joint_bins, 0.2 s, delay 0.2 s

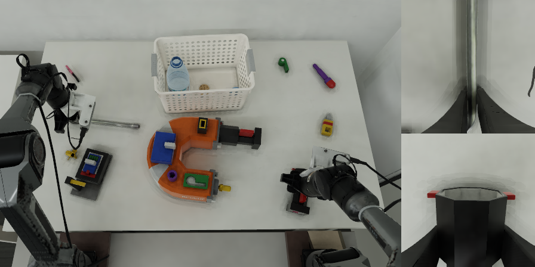R joints 10 75 -25 -4 34 28, 193 -272 31, 17 -4 -98, -27 -96 -1, 50. L joints 8 121 -85 -2 59 105, 402 358 15, 0 1 -100, -99 12 0, 8. Camera 2 5 856, 39 -1 -92, -1 -100 1

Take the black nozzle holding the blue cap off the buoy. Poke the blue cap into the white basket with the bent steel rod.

128 128 128 128 128 128 181 128 129 127 128 129 129 88
